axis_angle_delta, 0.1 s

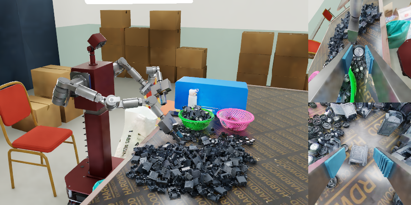R 651 -84 48, 67 1 -74, 2 -100 0, 55. L 482 98 206, 39 -71 -58, -86 -6 -50, 23. Camera 1034 -1616 863, -32 88 -34, 94 34 0

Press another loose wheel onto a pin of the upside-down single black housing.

right position: -0.1 0.0 -0.5; rotation: -0.12 0.10 -0.99 0.7; gripper: 5.5
left gripper: 0.0
